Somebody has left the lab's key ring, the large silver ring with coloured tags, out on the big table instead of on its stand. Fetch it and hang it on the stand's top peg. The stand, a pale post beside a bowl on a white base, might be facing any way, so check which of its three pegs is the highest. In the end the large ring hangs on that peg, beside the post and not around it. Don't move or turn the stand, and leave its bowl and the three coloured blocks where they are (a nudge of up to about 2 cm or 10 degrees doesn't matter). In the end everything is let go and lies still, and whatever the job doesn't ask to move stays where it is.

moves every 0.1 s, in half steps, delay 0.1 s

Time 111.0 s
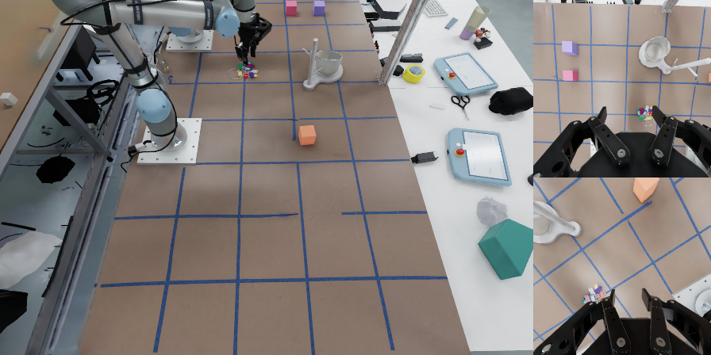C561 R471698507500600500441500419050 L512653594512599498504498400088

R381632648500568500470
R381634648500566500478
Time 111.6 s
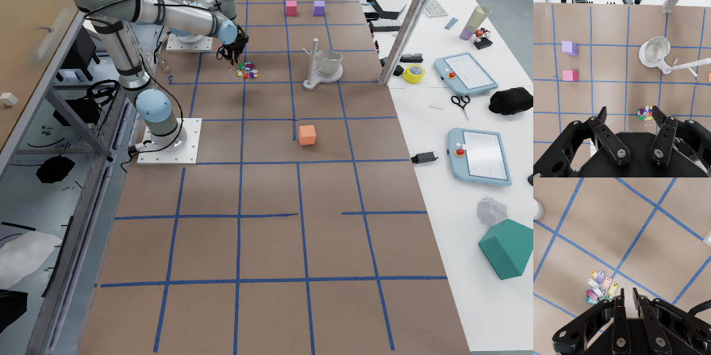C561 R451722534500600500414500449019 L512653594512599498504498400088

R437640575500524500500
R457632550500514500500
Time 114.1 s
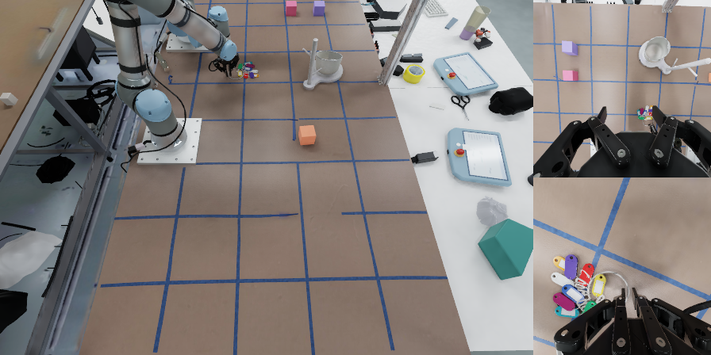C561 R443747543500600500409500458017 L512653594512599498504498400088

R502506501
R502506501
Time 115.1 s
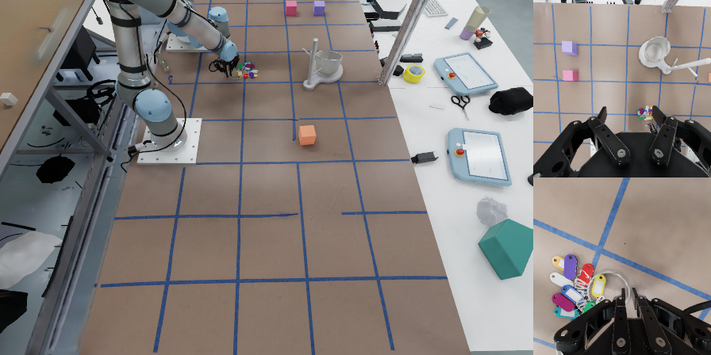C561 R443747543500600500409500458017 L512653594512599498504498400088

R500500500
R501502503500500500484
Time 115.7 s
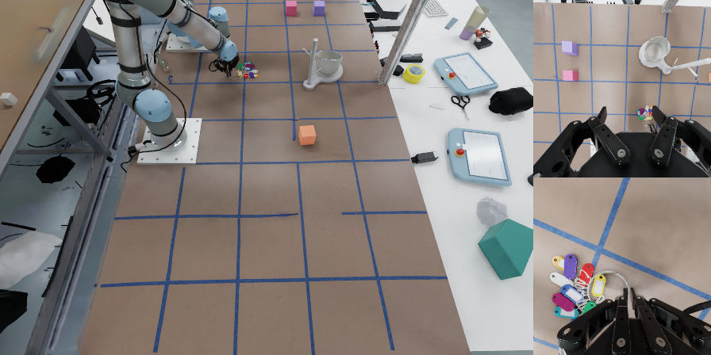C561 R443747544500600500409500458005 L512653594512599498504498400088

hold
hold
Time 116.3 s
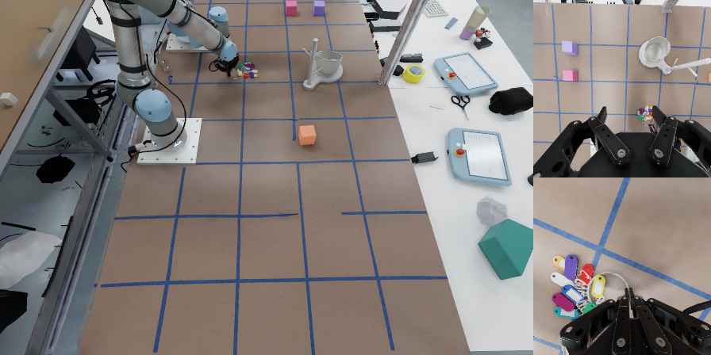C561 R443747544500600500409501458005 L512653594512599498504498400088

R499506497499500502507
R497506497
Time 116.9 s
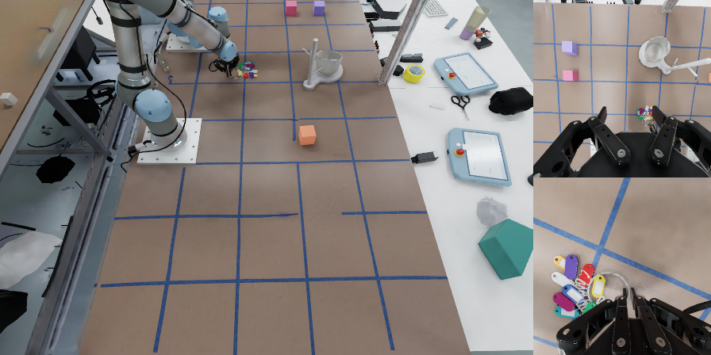C561 R443747544501600501409501458012 L512653594512599498504498400088

R500502500
R500504500500500500496
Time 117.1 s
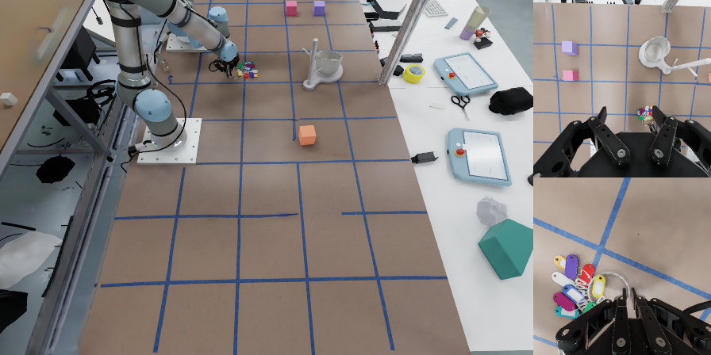C561 R443747544501600501409501458016 L512653594512599498504498400088

R500504500500500500494
R500504500500500500494
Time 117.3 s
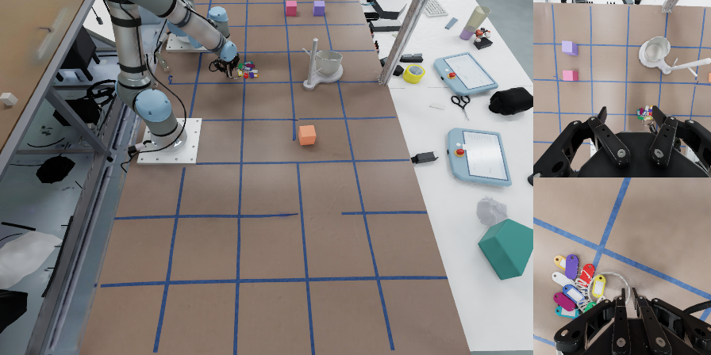C561 R443747544501600501409501458017 L512653594512599498504498400088

R500500500
R500500500500500500504
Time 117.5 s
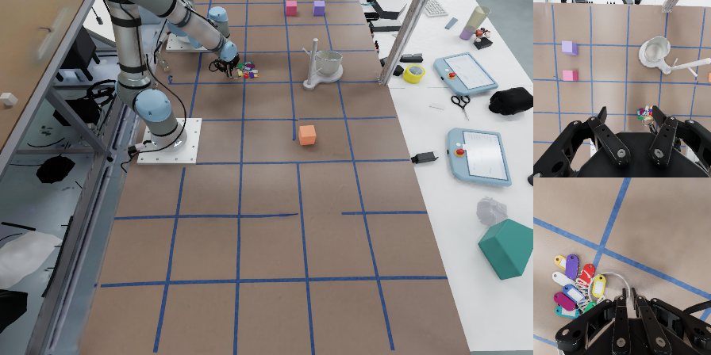C561 R443747544501600501409501458010 L512653594512599498504498400088

R500500500500500500507
R500500500500500500507
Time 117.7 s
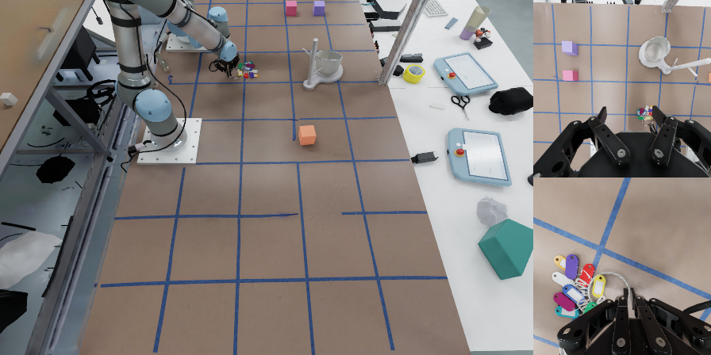C561 R443747544501600501409501458010 L512653594512599498504498400088

hold
R500502500500500500496
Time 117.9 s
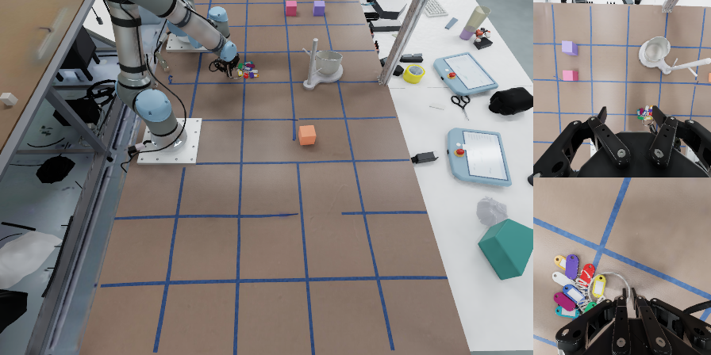C561 R443747544501600501409501458018 L512653594512599498504498400088

R500502500500500500491
R500502500500500500492
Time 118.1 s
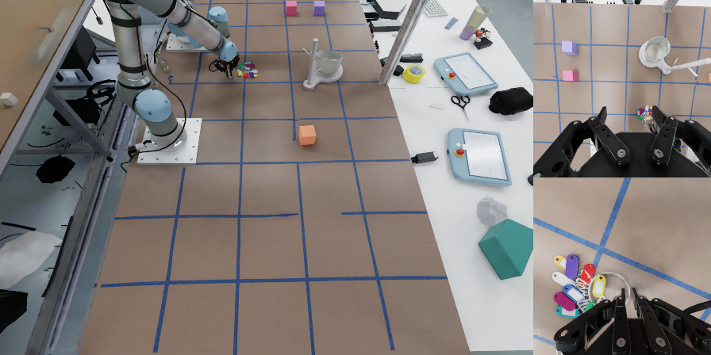C561 R443747544501600501409501458017 L512653594512599498504498400088

R500502500500500500492
R500500500
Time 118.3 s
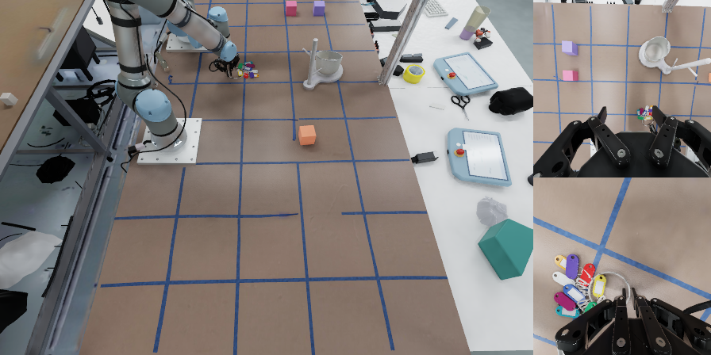C561 R443747544501600501409501458009 L512653594512599498504498400088

R500500500500500500505
R502500501500500500505
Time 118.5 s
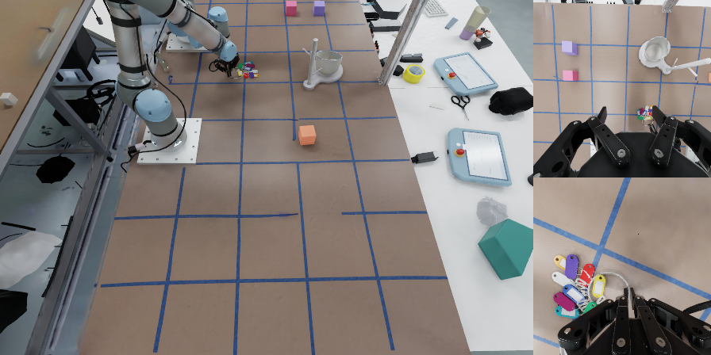C561 R443747544501600501409501458009 L512653594512599498504498400088

R502500501500500500505
R502500501500500500492
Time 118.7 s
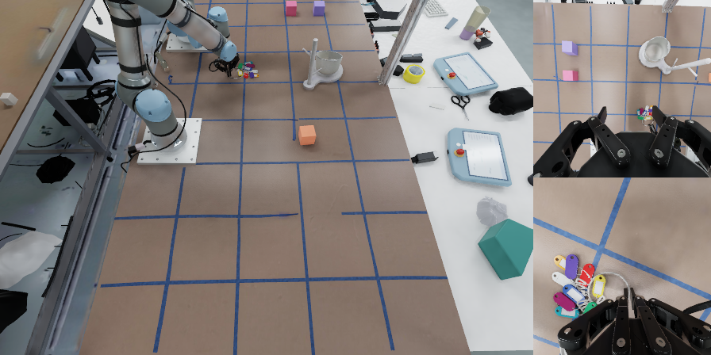C561 R443747544501600501409501458011 L512653594512599498504498400088

R500500500500500500489
R500500500500500500486
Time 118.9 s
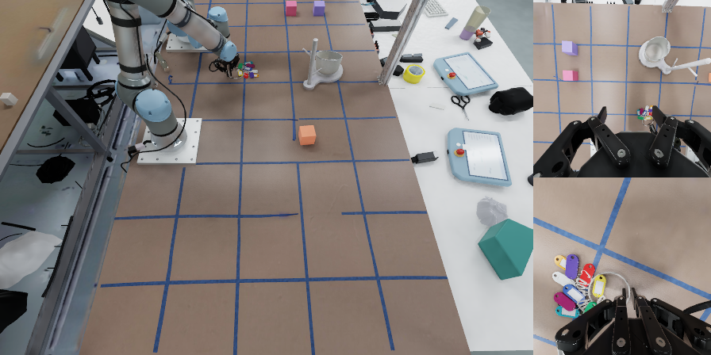C561 R443747544501600501409501458014 L512653594512599498504498400088

R500500500500500500486
R500500500500500500492
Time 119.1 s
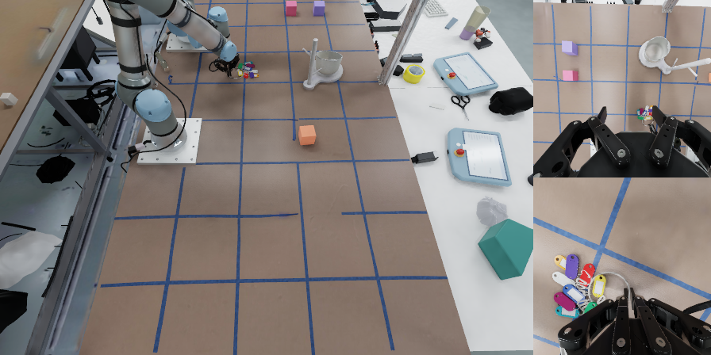C561 R443747544501600501409501458005 L512653594512599498504498400088

R500498500
hold
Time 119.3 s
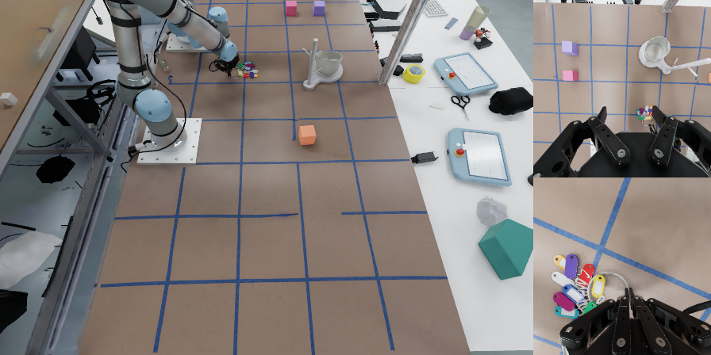C561 R443747544501600501409501458005 L512653594512599498504498400088

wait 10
R500492500
R500484500
R500472500
R500462500
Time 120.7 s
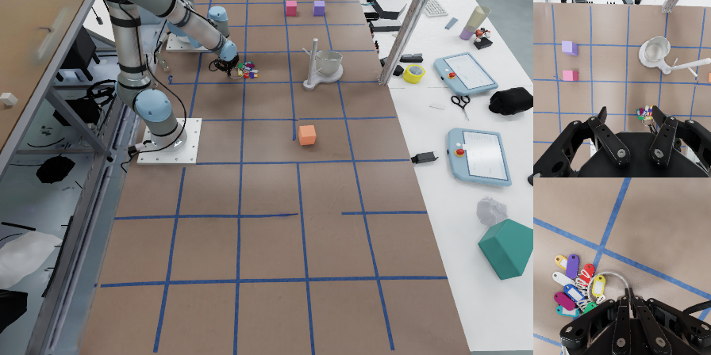C561 R443746544501600501409501458005 L512653594512599498504498400088

R500468500
R500476500
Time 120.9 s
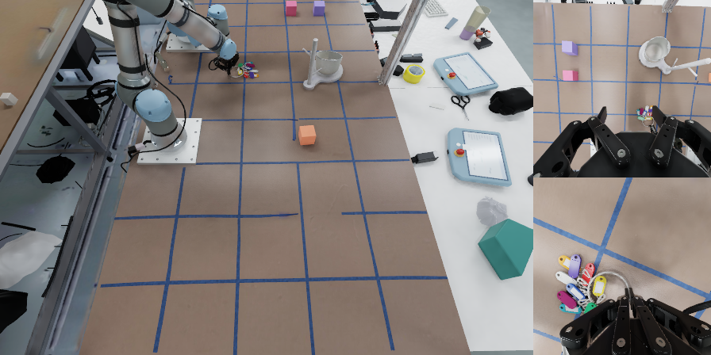C561 R443744544501600501409501458005 L512653594512599498504498400088

R500486500
R500494500
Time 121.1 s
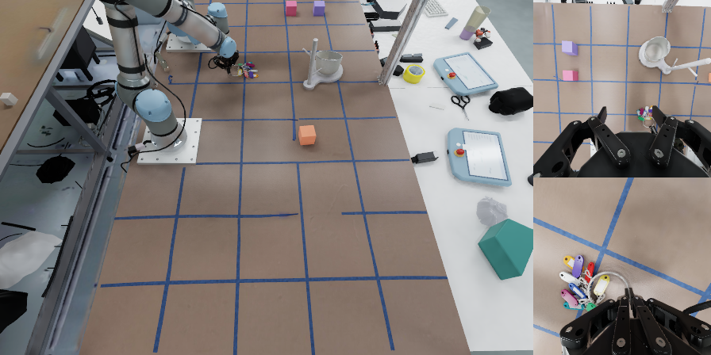C561 R443742544501600501409501458005 L512653594512599498504498400088

hold
hold
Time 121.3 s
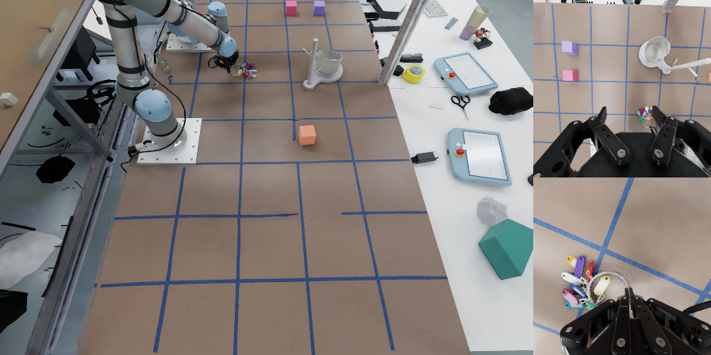C561 R443742544501600501409501458005 L512653594512599498504498400088

hold
hold
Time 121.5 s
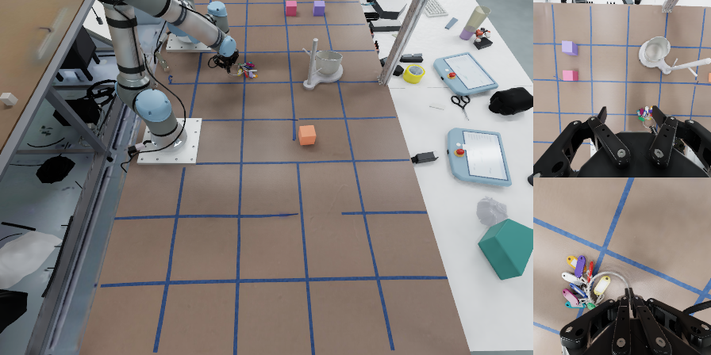C561 R443742544501600501409501458005 L512653594512599498504498400088

hold
R499490502
R500478500
R502444501
R503414499
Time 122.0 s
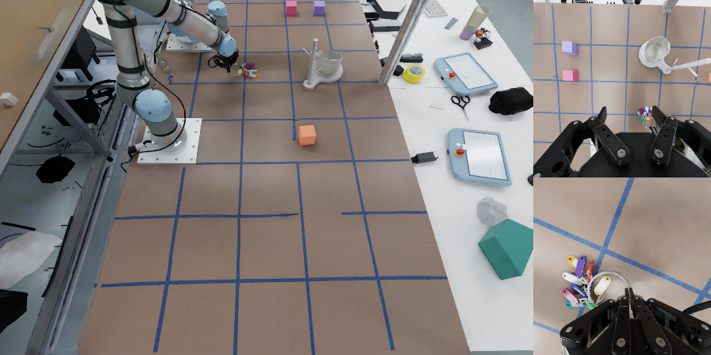C561 R443740544501600501409501458005 L512653594512599498504498400088

R521382492500480500496
R540362485500458500496
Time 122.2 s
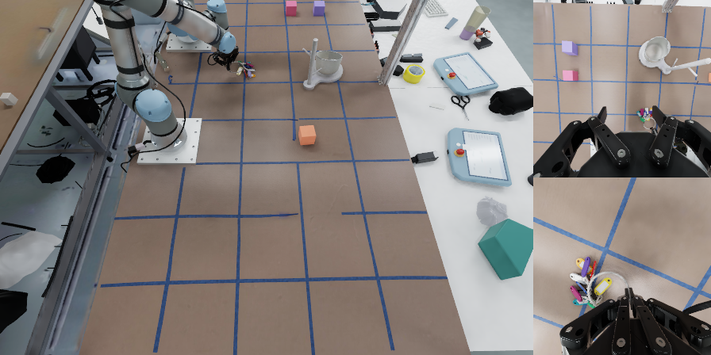C561 R444735544501600501409501458005 L512653594512599498504498400088

R576370471499434496496
R603384458499416491496
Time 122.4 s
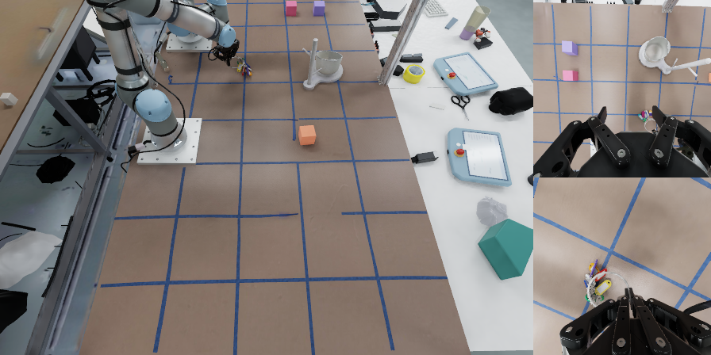C561 R446726543501600501414501449005 L512653594512599498504498400088

R624406450496404480496
R636422446495398469496
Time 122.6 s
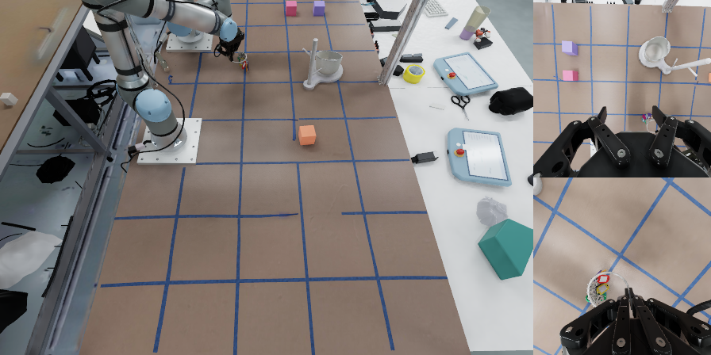C561 R453720541503600501425503434005 L512653594512599498504498400088

R639434444490396459496
R640440447488396450496
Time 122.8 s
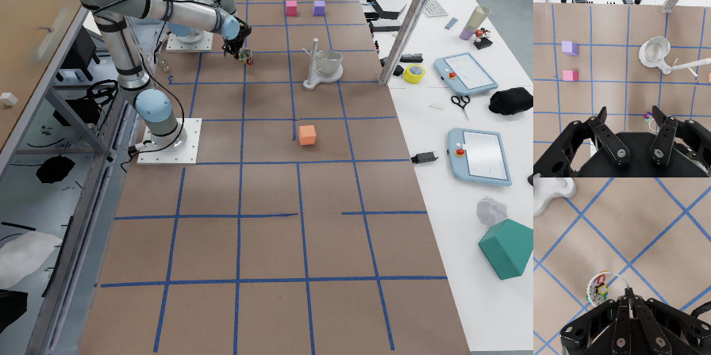C561 R461715538510600502441507419005 L512653594512599498504498400088

R635446448482398444496
R634450447477400439496
